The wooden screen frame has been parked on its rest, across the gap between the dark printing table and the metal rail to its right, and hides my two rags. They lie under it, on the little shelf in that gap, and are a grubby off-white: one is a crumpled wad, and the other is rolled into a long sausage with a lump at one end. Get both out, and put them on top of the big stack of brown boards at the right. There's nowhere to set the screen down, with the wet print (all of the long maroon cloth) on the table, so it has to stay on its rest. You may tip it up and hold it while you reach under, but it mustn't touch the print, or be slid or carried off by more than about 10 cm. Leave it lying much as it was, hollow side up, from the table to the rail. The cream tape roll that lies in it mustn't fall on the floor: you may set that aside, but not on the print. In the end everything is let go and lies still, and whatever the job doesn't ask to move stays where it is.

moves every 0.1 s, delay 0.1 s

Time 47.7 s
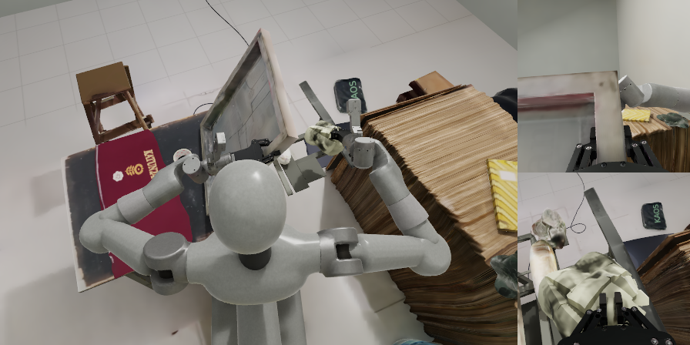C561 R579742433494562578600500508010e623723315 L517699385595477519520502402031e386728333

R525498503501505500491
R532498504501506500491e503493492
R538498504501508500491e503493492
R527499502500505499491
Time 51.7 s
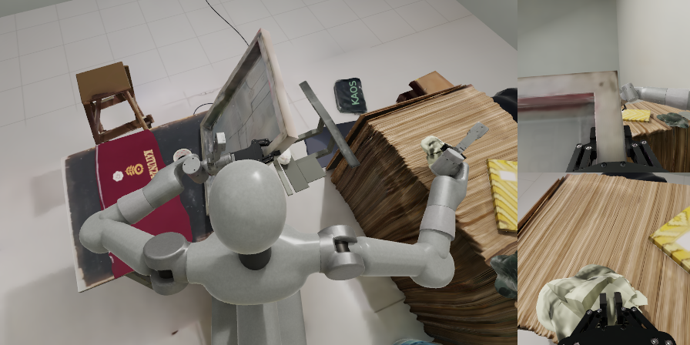C561 R697757417561556555567499426009e623723308 L517699385595477519520502402031e386728333

R523500491501505499492
R528500489502507499492
R533503486502508499492
R522500492502505500492
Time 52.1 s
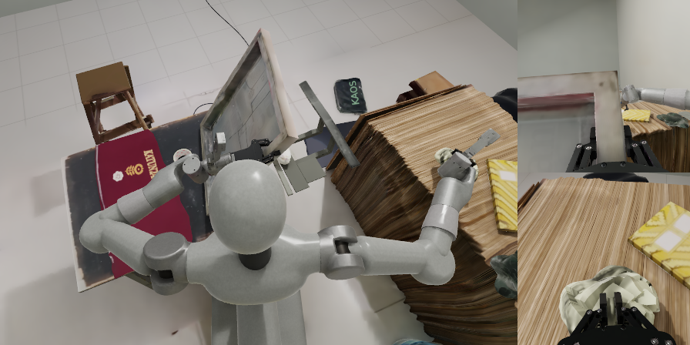C561 R708760412566556550560499420009e623722310 L517699385595477519520502402031e386728333

R519505491501505500492
R521511487500505501492
R524517483500506502492
R516510490501504501492
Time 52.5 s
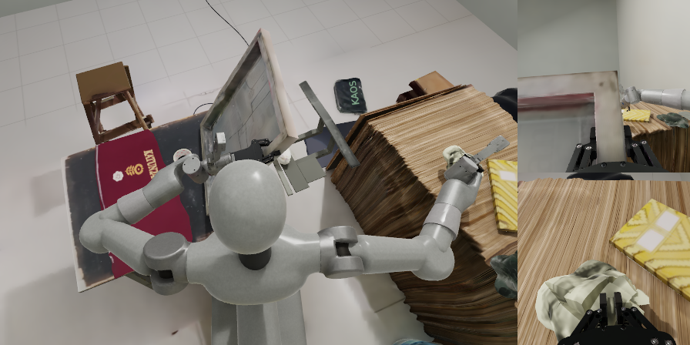C561 R716764408569556545555499417009e623722312 L517699385595477519520502402031e386728333

R504517492500503502492
R498526490499502504492
R498524491499501503492
R496518494499501502492
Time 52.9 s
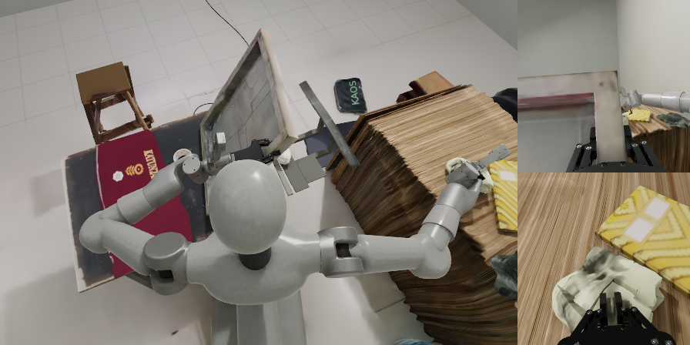C561 R718773403569560541551500414009e622724314 L517699385595477519520502402031e386728333

R493517497499500503492
R494512499500500502523
R497505501500500501523
R498502501500499501519
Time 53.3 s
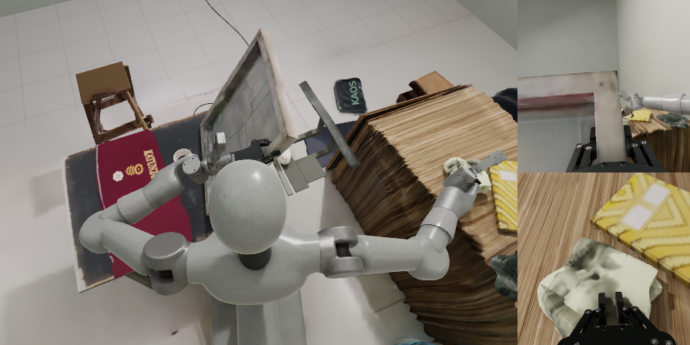C561 R717777401568561540551499414027e622725313 L517699385595477519520502402031e386728333

R499500502501499501505
hold
R499498501
R499498501
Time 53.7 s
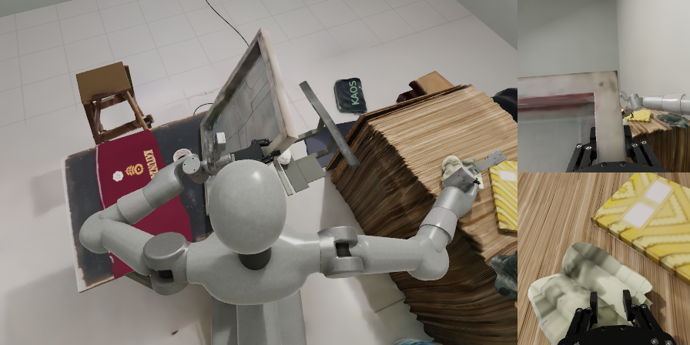C561 R717777401568561540551500414031e622725312 L517699385595477519520502402031e386728333

R494480503
R489460505
R483454522
R476463535
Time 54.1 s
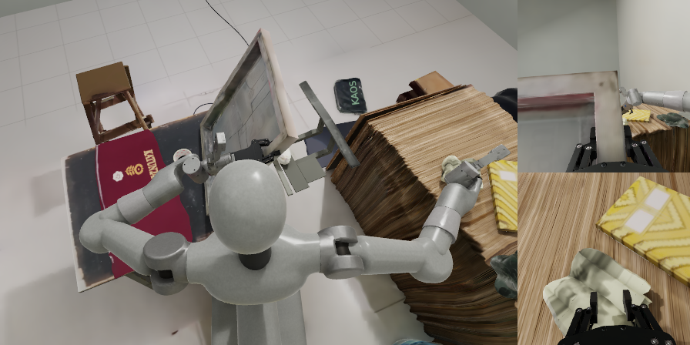C561 R713766404568562539550499414031e623723312 L517699385595477519520502402031e386728333

R482478529
R493487515
R499498502
hold
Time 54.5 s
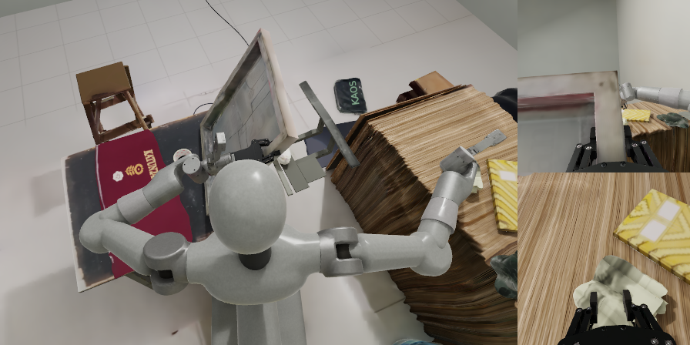C561 R708760411568561541551500414031e623722315 L517699385595477519520502402031e386728333

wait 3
R497503503e500501501
R488509512499497501500e498504503
R474517526500492503500e497507507
R458524540500488504500e495510511
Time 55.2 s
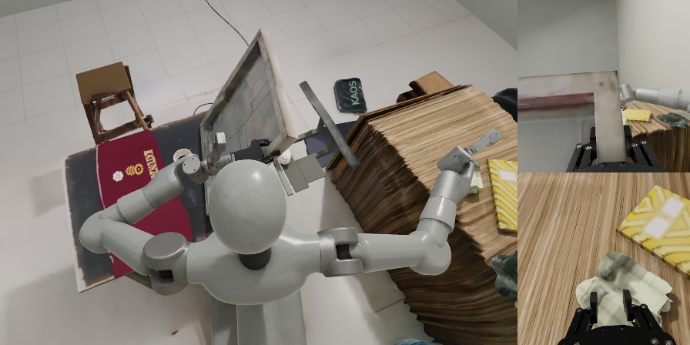C561 R703764415564563543555501417031e622723317 L517699385595477519520502402031e386728333

R443528550500485505500e493512515
R427528561501481506500e491513520
R413524569501478506500e489512525
R399519573501476506500e487511530
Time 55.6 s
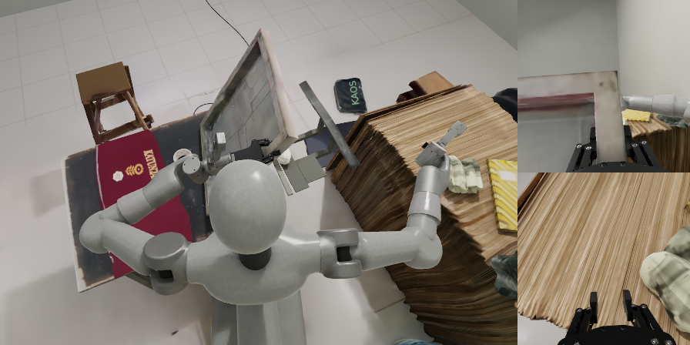C561 R676777437547568556574504433031e619728324 L517699385595477519520502402031e386728333

R387510575502474505500e486508533
R379501573503472504500e484504536
R374492566503471503500e483499537
R373484557503471501500e483495537
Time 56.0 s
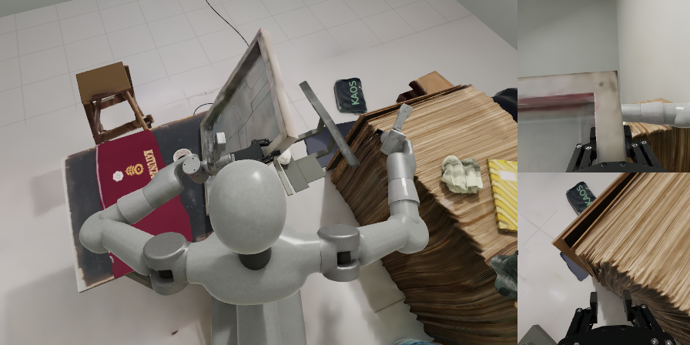C561 R628781463518569570593510466031e613730337 L517699385595477519520502402031e386728333

R377478546503471499500e483491536
R386476535503473498500e483488534
R400475525503476497500e484486530
R414477517502480496500e486486526
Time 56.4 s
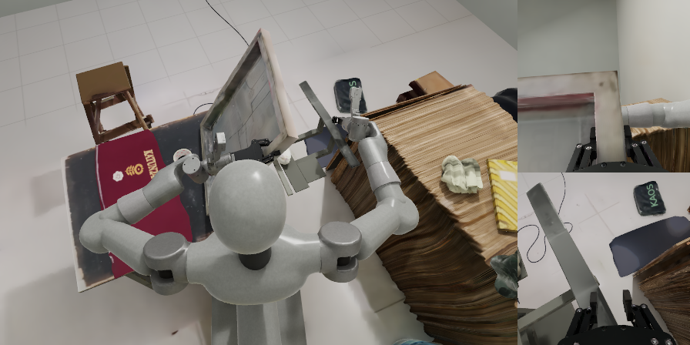C561 R587775475494568573600509499031e607727348 L517699385595477519520502402031e386728333

R431480511502484496500e488486521
R449484506502487497500e491489515
R471489503501492498500e495493508
R489494502501497499500e498497504
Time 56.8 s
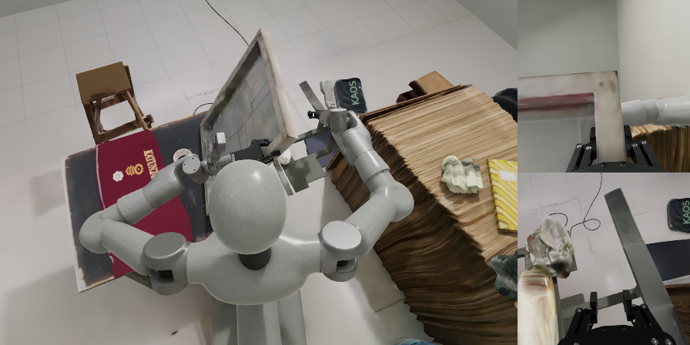C561 R561769477482567572598504521031e602723355 L517699385595477519520502402031e386728333

R497498501
hold
hold
hold
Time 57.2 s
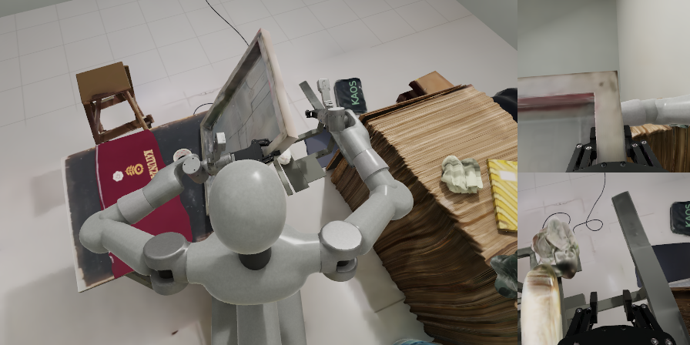C561 R560769478481567572598503522031e600723357 L517699385595477519520502402031e386728333

R492505504e494503505
R471520513500502502500e478512515
R443539520500503505500e457522525
R419554518499503506500e441529528
R412559509497504505500e434529524
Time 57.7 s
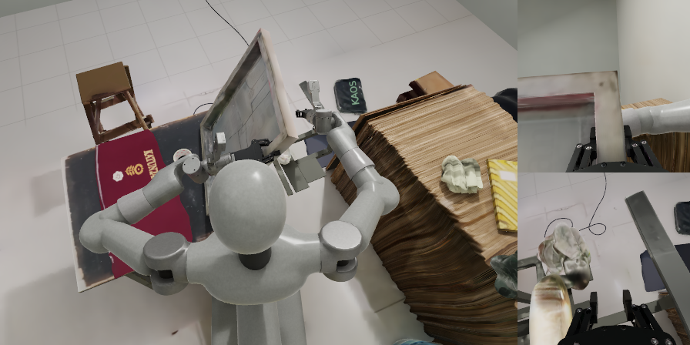C561 R543780485482565574598508517031e588728362 L517699385595477519520502402031e386728333

R419551500497503504500e439523516
R444534496498502503500e458515508
R475516497e482507502
R495505499
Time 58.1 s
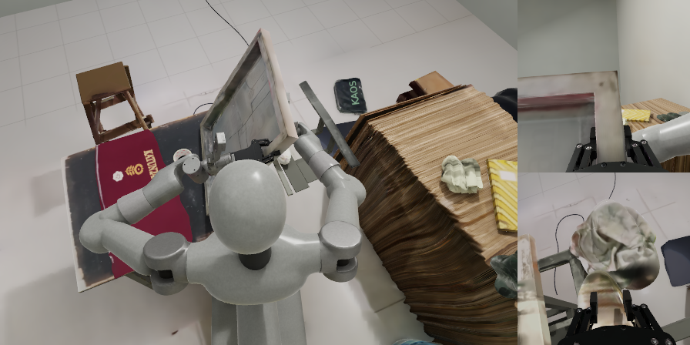C561 R520794484482566573598512514031e571735367 L517699385595477519520502402031e386728333

hold
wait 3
R498506500
R494510502
R491512502
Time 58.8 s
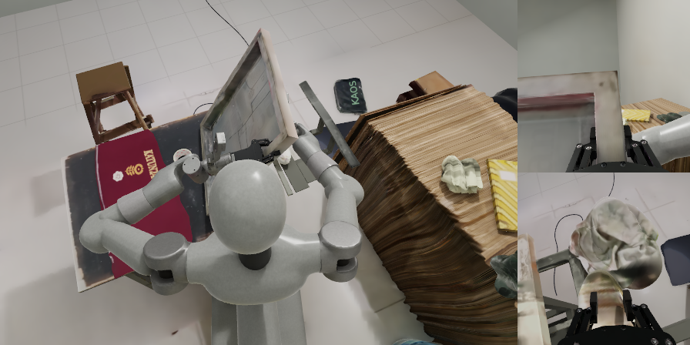C561 R520796484483566573599512512031e569736367 L517699385595477519520502402031e386728333

R492510503
R495508504
R495507504
R495507504
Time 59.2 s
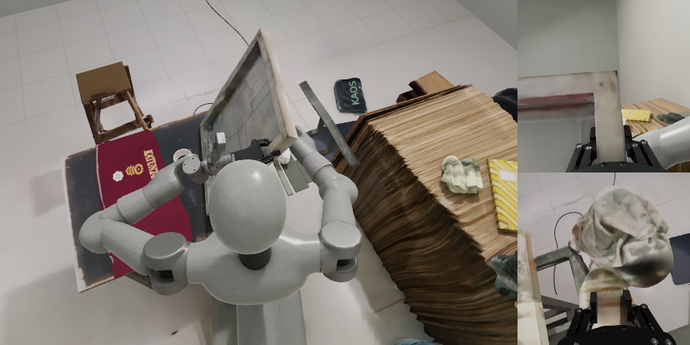C561 R518801486483566573598512512031e564736368 L517699385595477519520502402031e386728333

R496506502
R497506500
R498507500
R498506499
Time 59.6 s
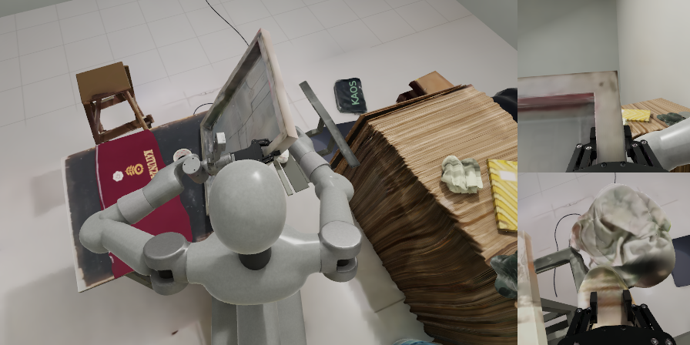C561 R517802487482565574598512513031e561736369 L517699385595477519520502402031e386728333

R499505498
R499504497
R499504497
R499504497499499500469
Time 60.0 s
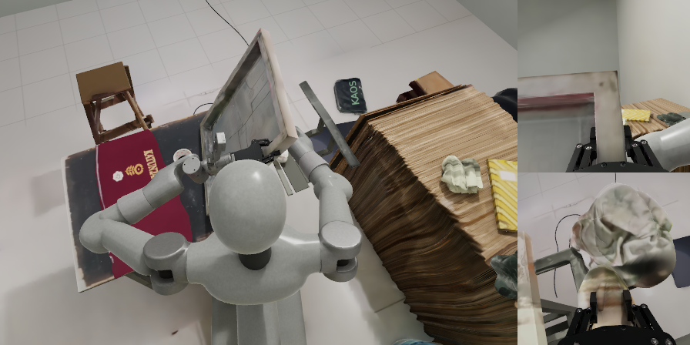C561 R517802487483565574598512513031e560736369 L517699385595477519520502402031e386728333

R499504497499499500469
R500505497499499500477
R502505497499500499492
R502505498499500499492
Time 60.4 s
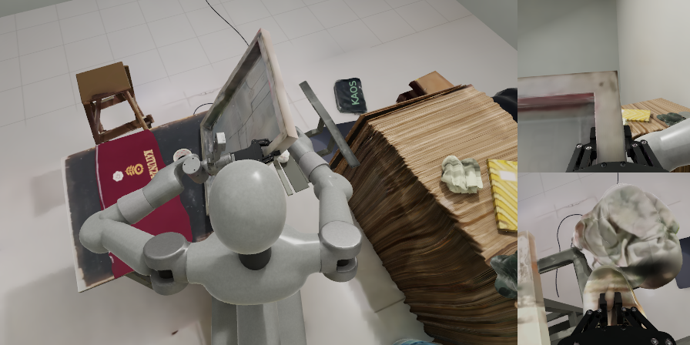C561 R516802487481565573598513514009e560736369 L517699385595477519520502402031e386728333

R502504498499500499492
R502503498
R501503499
R501503499
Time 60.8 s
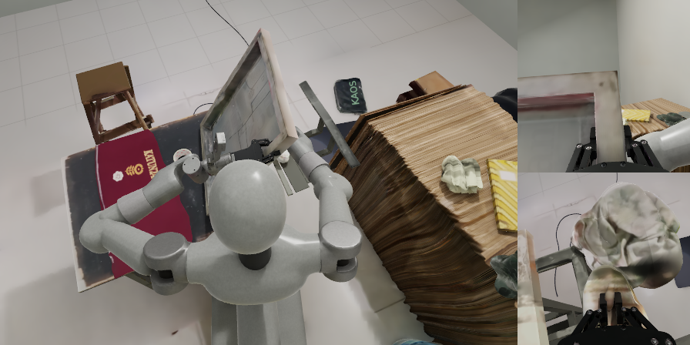C561 R516802487482566573598512513009e560736369 L517699385595477519520502402031e386728333

R501503499
R500500500
hold
hold
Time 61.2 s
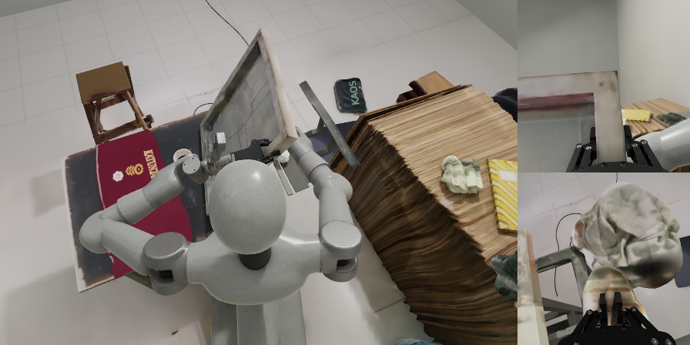C561 R516802487482566573598512513009e561736369 L517699385595477519520502402031e386728333

hold
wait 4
R503489500501498500492
R507477499501496500492
R514458500502494500492
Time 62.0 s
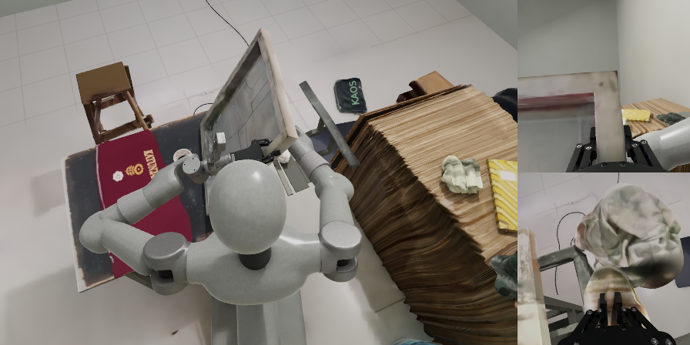C561 R516800486480566572598512517009e565734368 L517699385595477519520502402031e386728333

R518443502503492500492
R521435501506493500492
R522434496507495499492
R523439487508496499492
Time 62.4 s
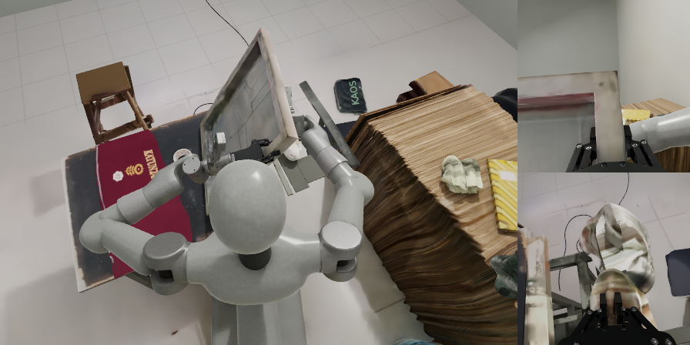C561 R524780484474564572596509527009e581730366 L517699385595477519520502402031e386728333

R525441482509498499492
R528445479509499499492
R526447477509499499492
R527446477509499499492
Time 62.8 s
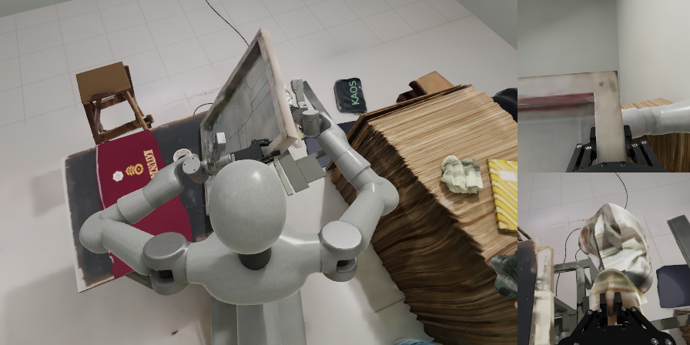C561 R534759475473556578595505530009e597725358 L517699385595477519520502402031e386728333

R526445477509498499492
R528445480508500499492
R529444482508502499492
R532443491507505500492
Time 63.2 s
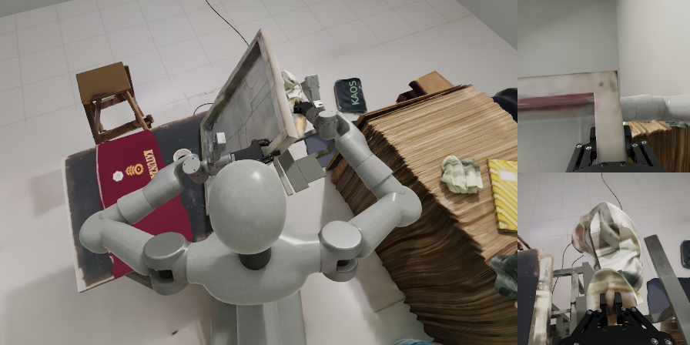C561 R544740466473549583595501530009e608720349 L517699385595477519520502402031e386728333

R535442498505508500492
R536441503505509501492
R533439503505509501492
R521460502504506501492
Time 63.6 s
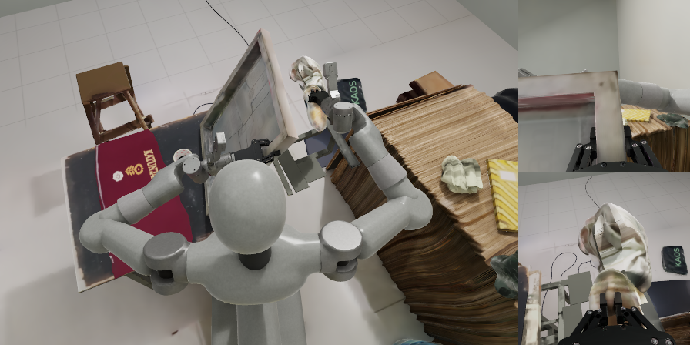C561 R559721466484546587598500518009e612715346 L517699385595477519520502402031e386728333

R506479502503502501492
R499493501
R498493501
R498493501
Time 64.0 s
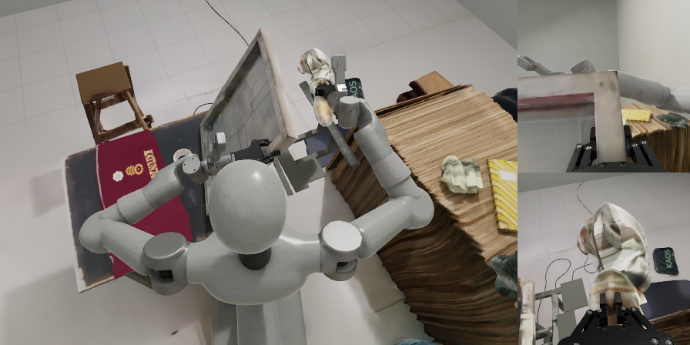C561 R561717467485545588599500516009e613714346 L517699385595477519520502402031e386728333

R498493501
R499495500
R499496500
R500497500
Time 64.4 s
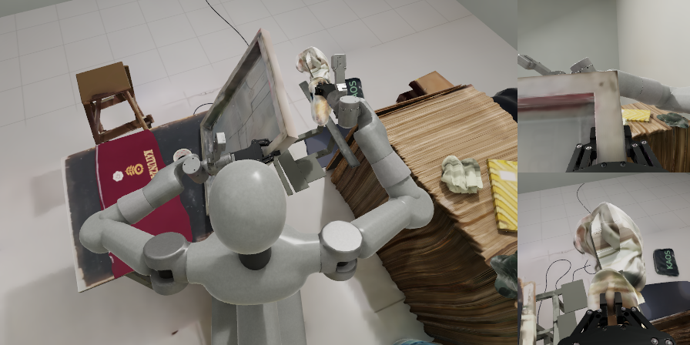C561 R561716467485544589599500516009e613714346 L517699385595477519520502402031e386728333

hold
hold
hold
R506498503501501500492e500500500
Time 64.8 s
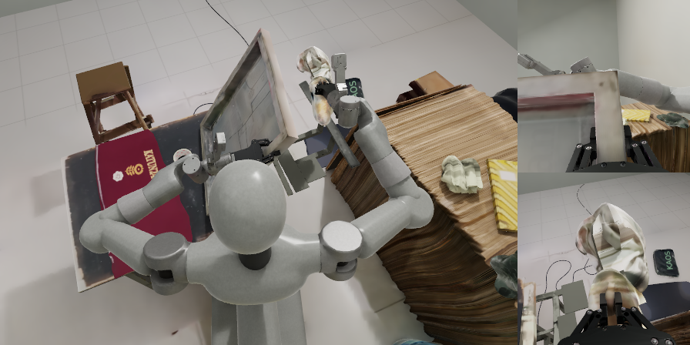C561 R561716467485544589599500516009e613714346 L517699385595477519520502402031e386728333

R524493510502505500492e500500499
R551487518504511500492e500501499
R577483523505515500492e500502499
R598484522504519500492e500502499
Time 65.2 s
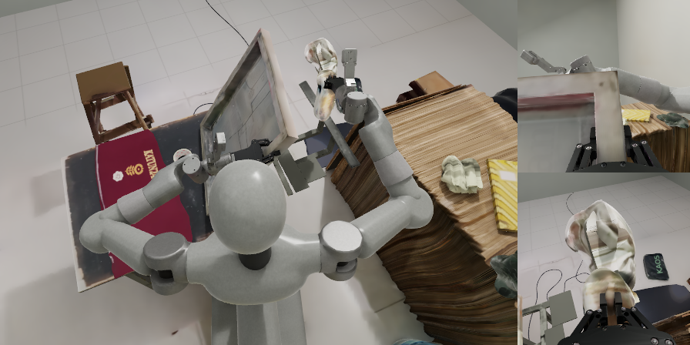C561 R578709474496538592600499504009e613714346 L517699385595477519520502402031e386728333

R617490515503523501492e500502499
R628496505502524501492e500503498
R634506492499525502492e500503498
R633518479497526503492e500502499
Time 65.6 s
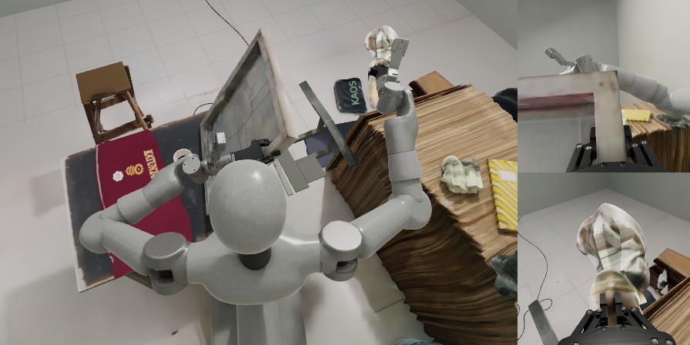C561 R622705478523534591597500475009e613715346 L517699385595477519520502402031e386728333

R626529468496525503492e501503498
R614539459494522504492e501503498
R598546453492520505492e500503498
R579548453492517506492e500502499
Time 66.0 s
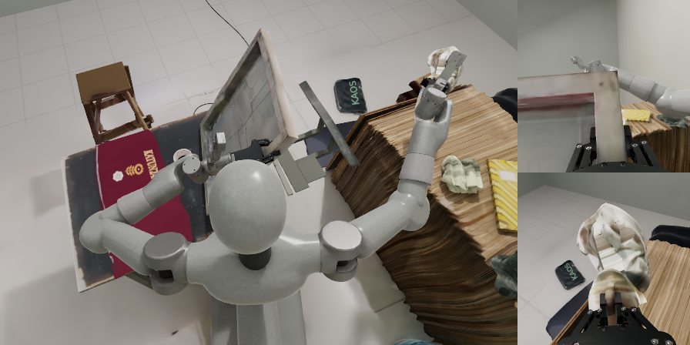C561 R677718463553542574581501441009e613716345 L517699385595477519520502402031e386728333

R560545458493513505492e500502499
R541538466494510504492e500502499
R522525479496506503492e500501500
R509511491498502501492e500500500
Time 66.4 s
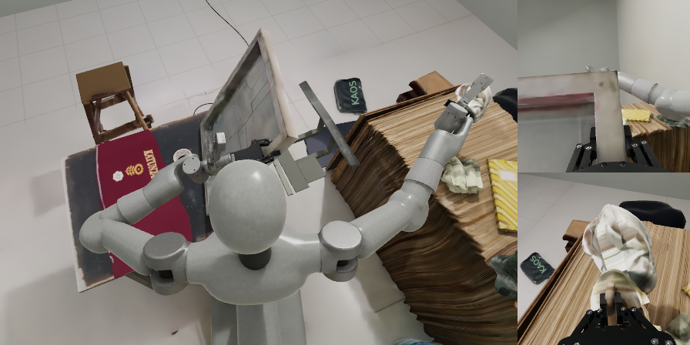C561 R694731451560550563572500431009e613716344 L517699385595477519520502402031e386728333

R502504498
R500503499
R500503499
R500502499
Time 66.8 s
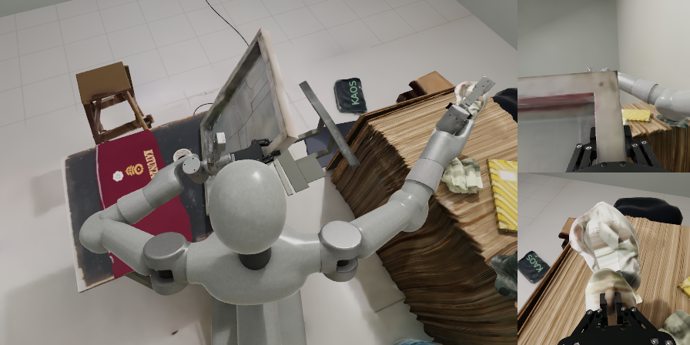C561 R696732450560551562572500430009e613717344 L517699385595477519520502402031e386728333

hold
hold
hold
R500516500498500501492
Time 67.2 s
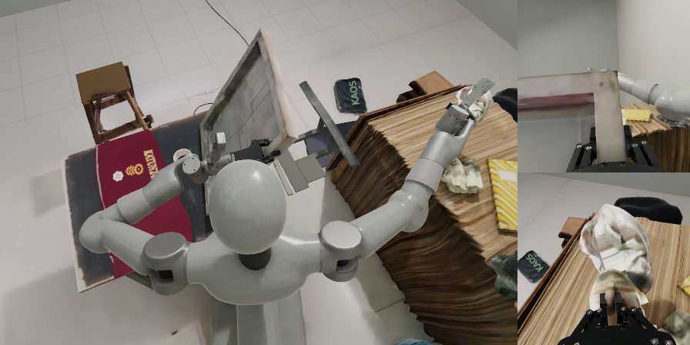C561 R696733450560551562572500430009e613717344 L517699385595477519520502402031e386728333

R500531500497500502492
R499527500498500502492
R499527499498500502492
R499533498497500503492
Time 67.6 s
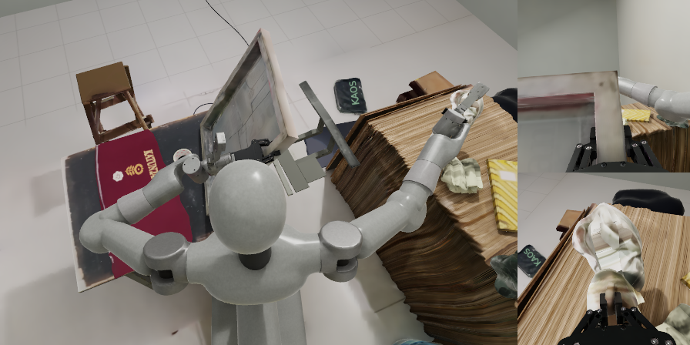C561 R696742450559554560572500430009e612718345 L517699385595477519520502402031e386728333

R498540498496500504492
R498527499498500502492
R498526498498500502492
R497532497497500503492
